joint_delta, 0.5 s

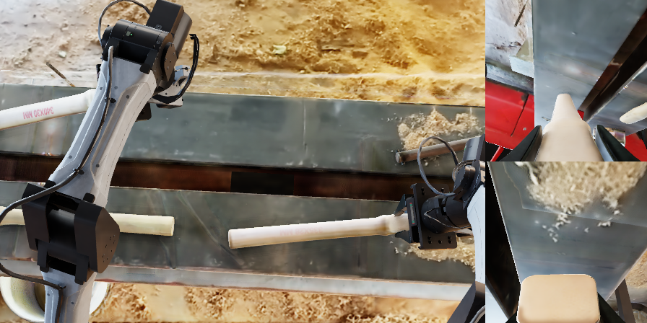R joints -16 101 67 -61 -21 66, 292 -268 74, 2 37 -93, -99 -12 -7, 31. L joints -15 132 131 -90 -34 59, 451 228 168, 14 54 -83, -94 -19 -28, 36. Camera 57 -16 1065, 32 2 -95, 6 -100 0

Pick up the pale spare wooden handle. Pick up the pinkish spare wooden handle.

R561413635318445482497 L500500500500500500497
